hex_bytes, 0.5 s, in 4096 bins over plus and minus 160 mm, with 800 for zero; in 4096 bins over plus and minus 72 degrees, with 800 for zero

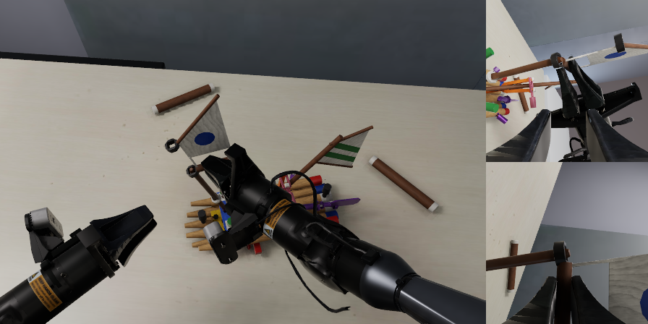R -46 484 309, -72 21 67, -15 -98 14, 11. L -139 479 221, 73 4 68, 15 -98 -11, 26. Camera 734, 0 83 55, 100 0 0

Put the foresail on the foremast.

8097C47FF80380780AFFF800800800800800800BA1
